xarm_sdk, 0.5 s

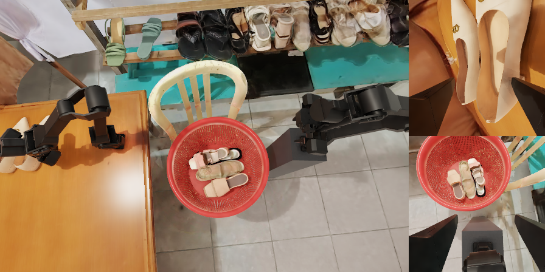R -3 -276 203, 1 41 -91, 100 -3 0, 71. L -53 712 81, 7 77 -63, -32 -58 -75, 72. Camera -229 16 921, 27 2 -96, 1 -100 -1
right.set_servo_cartesian([-2.8, -276.4, 202.6, -180.0, -24.5, 88.3])
right.set_gripper_position(697)
left.set_servo_cartesian([-52.7, 712.4, 81.2, -130.4, 11.9, -15.4])
left.set_gripper_position(714)

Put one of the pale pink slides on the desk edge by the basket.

right.set_servo_cartesian([-1.7, -274.7, 201.3, -180.2, -23.7, 88.4])
right.set_gripper_position(700)
left.set_servo_cartesian([-54.1, 699.0, 98.4, -130.7, 11.6, -15.3])
left.set_gripper_position(735)
